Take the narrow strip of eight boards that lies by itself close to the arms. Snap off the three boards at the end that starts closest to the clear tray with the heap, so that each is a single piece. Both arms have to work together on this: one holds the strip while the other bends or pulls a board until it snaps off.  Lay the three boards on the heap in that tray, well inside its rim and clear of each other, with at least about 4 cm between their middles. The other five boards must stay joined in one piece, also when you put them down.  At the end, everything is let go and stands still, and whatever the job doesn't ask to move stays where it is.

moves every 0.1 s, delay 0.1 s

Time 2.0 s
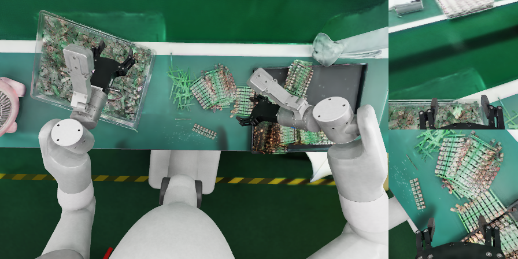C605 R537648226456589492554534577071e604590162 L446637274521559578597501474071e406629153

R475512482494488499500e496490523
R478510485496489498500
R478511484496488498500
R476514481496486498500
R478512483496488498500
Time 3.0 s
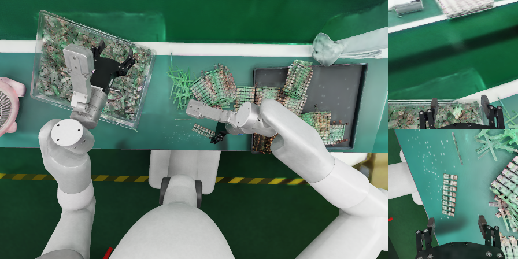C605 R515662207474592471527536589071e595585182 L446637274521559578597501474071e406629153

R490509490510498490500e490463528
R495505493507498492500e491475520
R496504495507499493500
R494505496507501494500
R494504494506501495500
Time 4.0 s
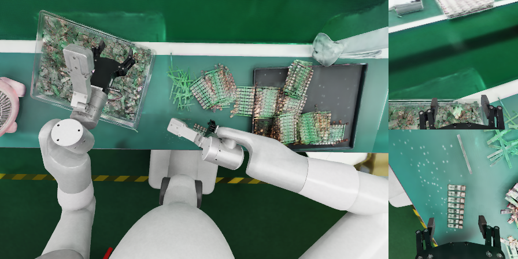C605 R510668202494600493536508593071e587574195 L446637274521559578597501474071e406629153

R494503494507504493500e475482523
R499500501505501495500
hold
hold
hold
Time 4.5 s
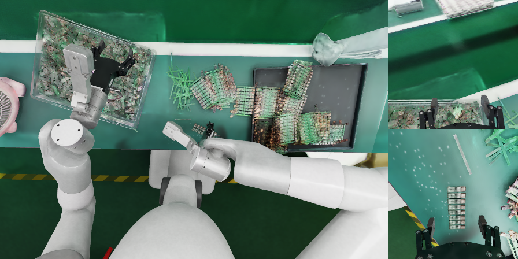C605 R508669201500600499540501592071e582571200 L446637274521559578597501474071e406629153

hold
R500507501500500500475
R500512501500500500475
R500512499500500500483e492494506
R499510499e490489508
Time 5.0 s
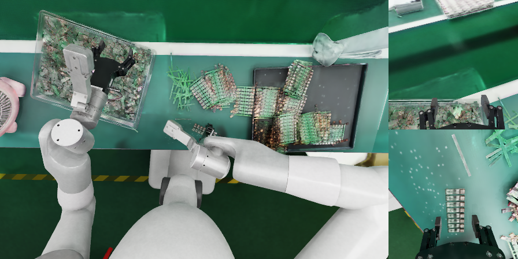C605 R508672200500600498540501592047e581572200 L446637274521559578597501474071e406629153

R501506504
R501506503
R500506501
R499505499e491490506
R499505499e490488507
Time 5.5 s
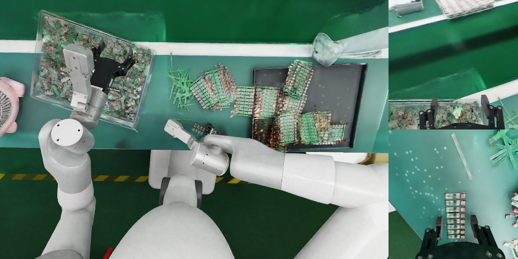C605 R508676200500600499540501592047e578570202 L446637274521559578597501474071e406629153

R501504503
R501503502
hold
Re497497502
Re497497502
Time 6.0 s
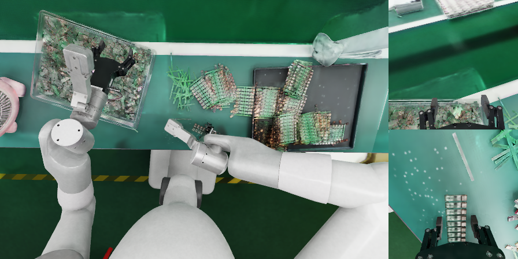C605 R509677201500600499539500592047e576567204 L446637274521559578597501474071e406629153

hold
hold
hold
R499501500500501500492
R499503500500501500492
R500502499500500500460
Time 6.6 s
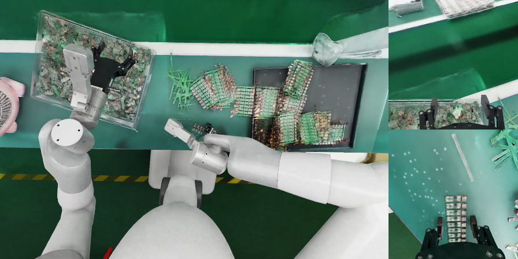C605 R508677201500600500540500592040e576567204 L446637274521559578597501474071e405628153

R500501499500500500460
R500500500500500500469
R500500499500500500469
R500500499500500500469
R498493500500499502490 L502500492499507501500
R497486501500498504490 L503501484498515502500
R491480508502495510490 L501502476498517503500e449471493
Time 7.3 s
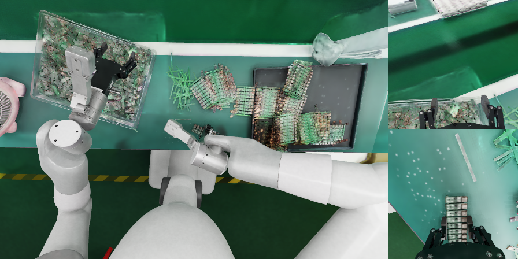C605 R508675201498600499538502592031e578565203 L448637270529560575593500463071e399624152

R485478511503492515490e522483487 L502503470498516503500e451467489
R483480513503493517490e521486486 L503504467498517504500
R482483515503493517490 L504504467498517503500
R480487514502493516490 L504504468497517503500
R480489515502492516490 L505505468497517503500
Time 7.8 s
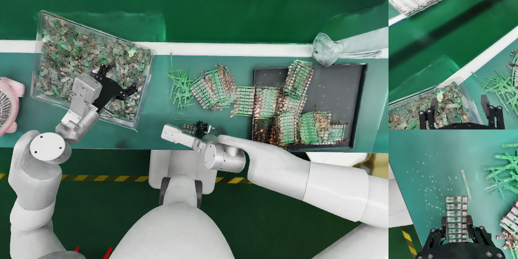C605 R497666206467594501522507597031e586561198 L451639254548564560577502436071e379609147

R479491516503492517490 L505505468498516503500
R479492517503493516490 L505506467498517503500
R478494515502493516490 L506506467497517503500e481468501
R478495515502492516490e502517498 L506506468497517504500
R478497515502492516490e500521499 L508506468498517503500
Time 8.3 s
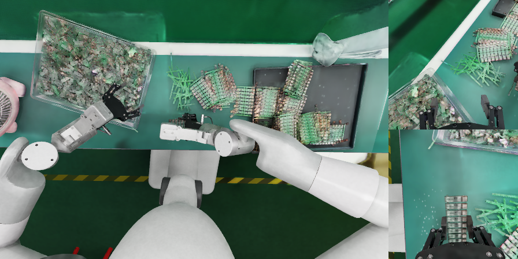C605 R485661214440580497503506600032e588563196 L455641237561568540554502416071e368594146

R478497514501493516490 L507507472498516502500
R486500508501496510490 L504505482498510502500
R488500507501497508490 L504506486499508502500
R486498507501496509490 L507506484499509501500
R488499508501496508490 L506506485498508501500
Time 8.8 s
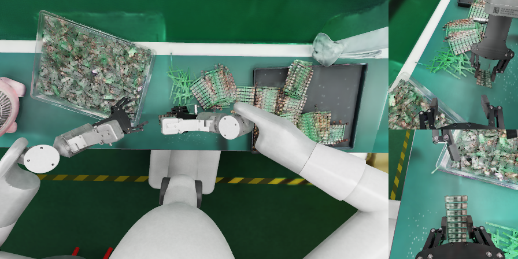C605 R477660219425565492493504600032e586570197 L459643227566571525535501406071e365586149

R490499506501497506490 L504504490499506501500
R493499505501498504490 L503503493500505501500
R493499503501498505490 L503503495499505501500
R494499503501497506490 L504504497499506501500
R495500503500497506490 L504504498500506501500
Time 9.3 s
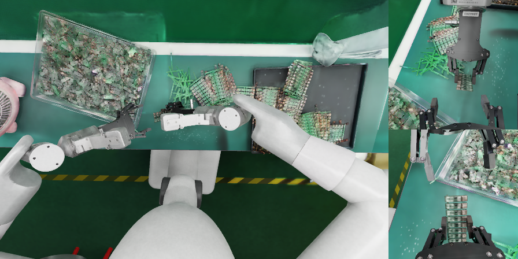C605 R473659221419558488487501599032e584574198 L461645223567572517525499403071e364585153

R494500504501498505490 L503503498500506501500
R494500503501498505490 L503503498499506501500
R494499503501497506490 L504503499499505501500
R497500503500498503490 L503501500
hold
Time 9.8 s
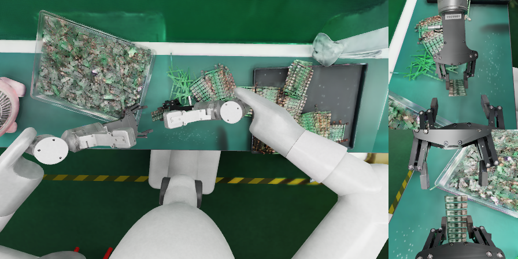C605 R471659222415551485482499598032e582577198 L463647222567573510517498401071e364586157

Re502504497
Re502504497
hold
hold
hold
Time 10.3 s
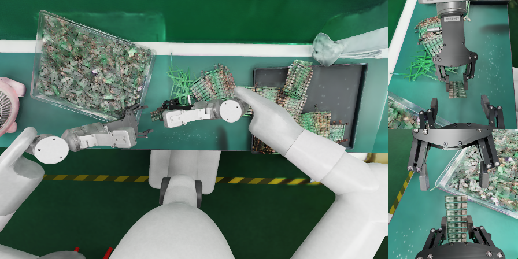C605 R471659222415550485482499598032e582579198 L463647222567573510517498401071e365587157

hold
L503507502500500500486
L506513503500500499486
L508510502500500499477
L507506501500500500484
L504502501500500500460
L501500500500500499460
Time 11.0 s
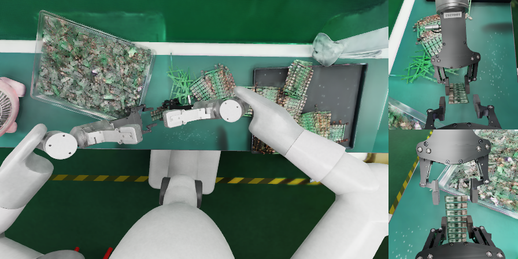C605 R471659222415551485482499598032e582579198 L466651222568573510517498401034e366591158

L500500500500500500465
L500500500500500500469
L500500500500500500469
L500500500500500500469
L500500500501500497490
L500500500501500495490
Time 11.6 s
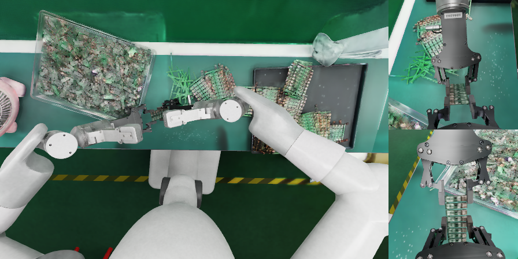C605 R471659222415551485482499598032e582579198 L466651223569572511516499401031e367591157

L499501499501500494490
L499500499501500492490
L499501499501499491490
L499501499501499491490
L499501499500500491490
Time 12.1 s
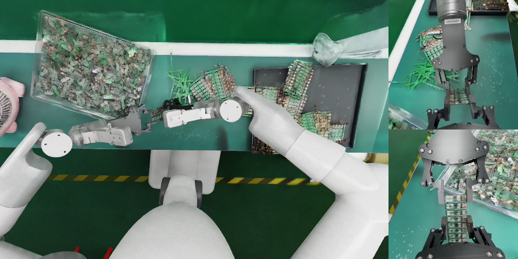C605 R471659222415551485482499598032e582579198 L465651223578561513516499401031e366591153

L499500499500500491490
L499499500501499491490
L499499499501500490490
L499498499501500491490
L498497499501499493490
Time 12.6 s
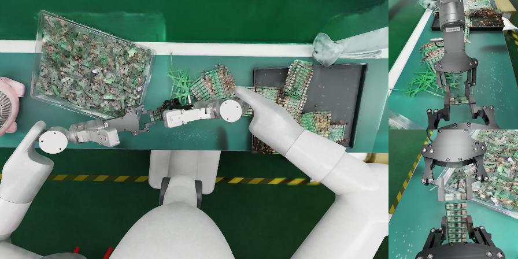C605 R471659222415551485482499598032e582579198 L465650222587547514516499401031e367592150

L493493498500500496490
L488490498
L490494500
L497499499
hold
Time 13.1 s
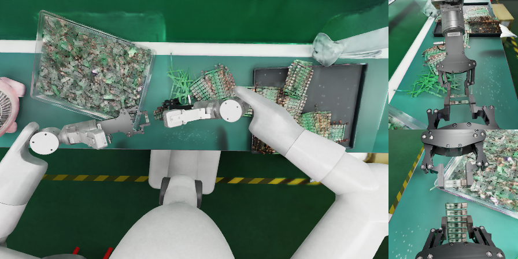C605 R471659222415551485482499598032e582579198 L462647222589544514516499401031e366590148

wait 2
L489502507500496501490
L478505514500493501490
L471512518499492502490
L471516518499492502490
L476513515500494501490
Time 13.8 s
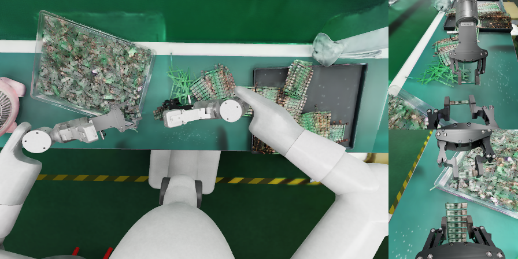C605 R471659222415551485482499598032e582579198 L452651228586545522526498403031e366589147

L478516514500494501490
L476519516500494501490
L480518514499494501490
L484518512499495501490
L487519510500495501490
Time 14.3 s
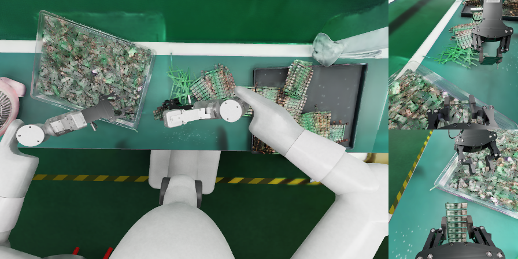C605 R471659222415551485482499598032e582579198 L441660235583547530535498406031e368593147

L489517508500496501490
L491513507500497501490
L493510506500497500490
L496509503500497500490
L498509502500497501490
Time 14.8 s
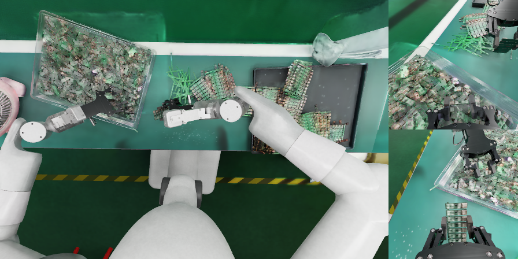C605 R471659222415551485482499598032e582579198 L437666238580548535541498409031e370596147

L499508502500497501490
L498508501500497500490
L498508501500497500490
L498509501499497501490
L499506500
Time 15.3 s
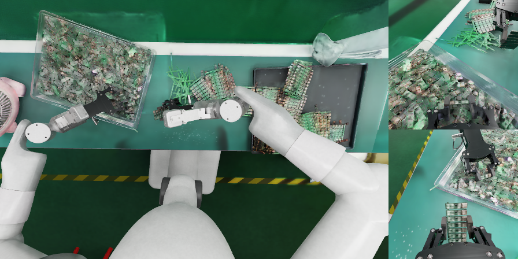C605 R471659222415551485482499598032e582579198 L436670238578549539545499411031e371598146

L500503500500499500518
L500501500500499500518
L500501500500500500516
L500501500500500500505
hold
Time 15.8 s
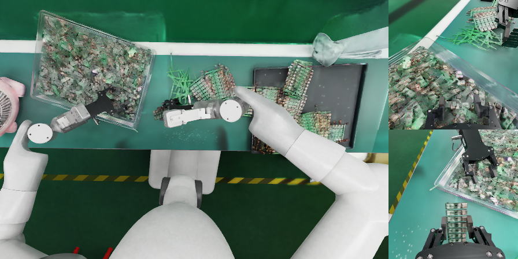C605 R471659222415551485482499598032e582579198 L436671238578549539546498411048e370597146

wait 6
L502488498499503504505
L505475496498507507505
L513466491498509508500
L521466484497509508500
L528470480498509508500
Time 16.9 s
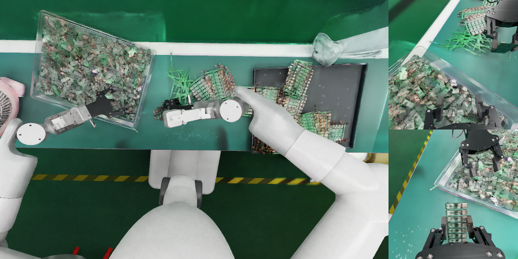C605 R471659222415551485482499598032e582579198 L441659235576559529537499407052e366589149

L531474478498510508500
L531480479497509507500
L530484482498507506500
L524488486499506504500
L521493489499506504500
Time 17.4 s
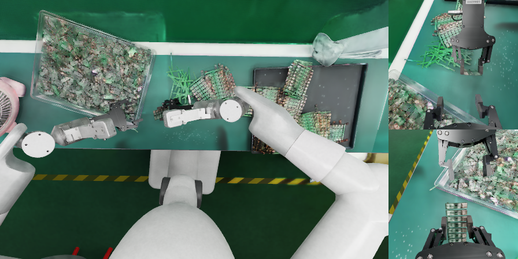C605 R471659222415551485482499598032e582579198 L456650226571568517524499403052e363582154

L520498492499506505500
L520497493499505504500
L515497495499504502500
L511501497
L509505500
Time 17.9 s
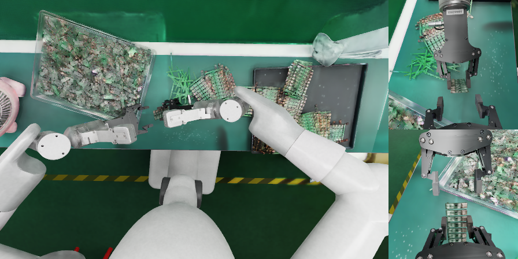C605 R471659222415551485482499598032e582579198 L463650223568573511517499401052e365587158

L507505499
L506504499
L505505499
L505506500
L505505500
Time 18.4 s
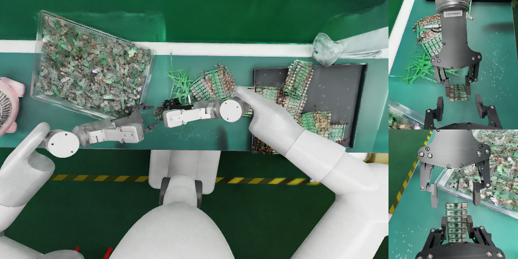C605 R471659222415551485482499598032e582579198 L466653223568573510516499401052e367591159

L503503500
hold
hold
hold
hold
L500500499500500500460
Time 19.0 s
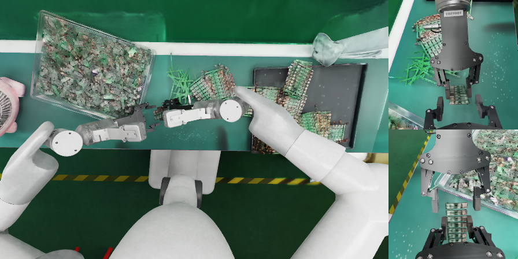C605 R471659222415551485482499598032e582579198 L467654223568573510517499401052e367593159

L500500499500500500460
L500500499500500500460
L500500499500500500469
L500500499500500500469
L500500499500500500469
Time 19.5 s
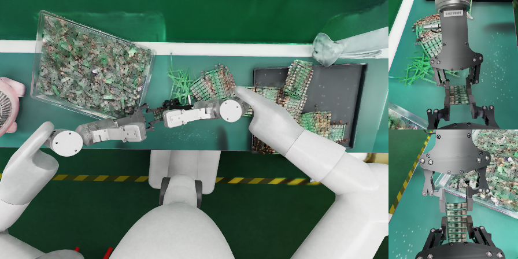C605 R471659222415551485482499598032e582579198 L467654223568573510517499401031e367593159

L500500500500500498490
L499500500501500495490
L499500500501500493490
L499500499501500492490
L499500500501499491490
L499501500501499491490
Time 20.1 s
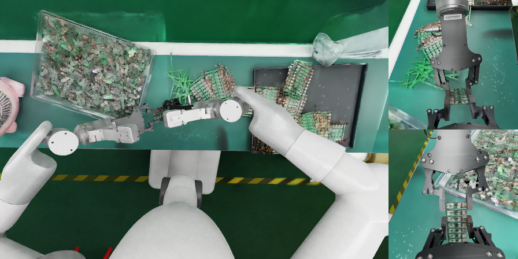C605 R471659222415551485482499598032e582579198 L467654223576564512516499401031e367592156

L499501500501500490490
L499500500501500490490
L499499499501500490490
L499499499501500490490
L499498500501499491490
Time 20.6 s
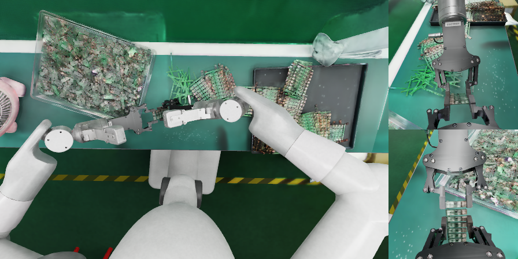C605 R471659222415551485482499598032e582579198 L466653223586549513516499401031e367592152

L498496499501499493490
L492492498500500496490
L487490498
L490494500
L497498500
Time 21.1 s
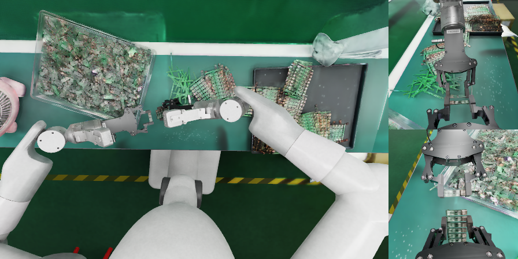C605 R471659222415551485483499598032e582579198 L463650222589544514516498401031e366590150

hold
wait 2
L487501508500494501490
L474502515499487503490
L468506515498487504490
L468509514498489504490
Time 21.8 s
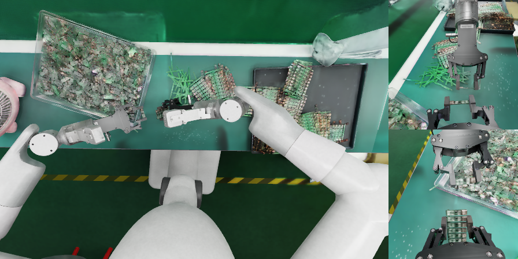C605 R471659222415551485483499598032e582579198 L455650227585546525529498404031e365586148

L471509515499490503490
L471510515499490503490
L469511516498489503490
L471511514498490502490
L472513514499490502490
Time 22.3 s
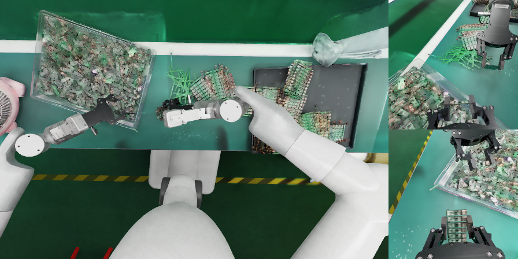C605 R471659222415551485483499598032e582579198 L440655234577551538546497411031e364582145

L470515516499488503490
L472514515498489503490
L476515513499491502490
L480515512499492502490
L484514509499493502490
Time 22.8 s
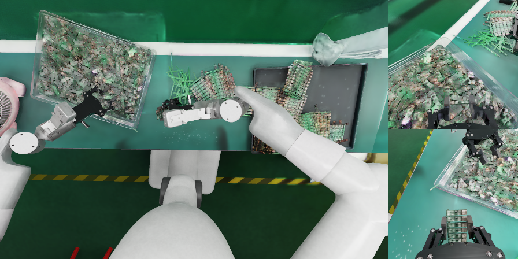C605 R471659222415551485483499598032e582579198 L427663241567556549560497420031e365585143

L486511508500494501490
L489510506500495501490
L493509504500495501490
L495508503499494501490
L496508502499494502490
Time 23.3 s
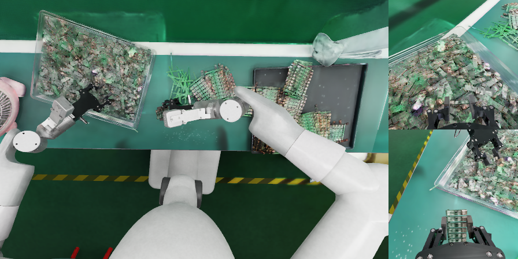C605 R471659222415551485483499598032e582579198 L422667244561558555568498427031e366587142

L498507501499495501490
L499508499499496501490
L498508500500496501490
L499505501500497501490
L499503501500498500518
